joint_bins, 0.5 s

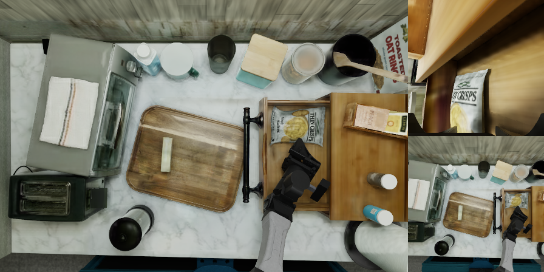R joints -27 122 73 19 12 76, 516 -261 74, 66 -58 -48, -58 2 -82, 55. Camera 510 38 1059, 4 1 -100, 1 -100 -1

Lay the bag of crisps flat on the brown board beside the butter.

129 139 132 136 130 130 192
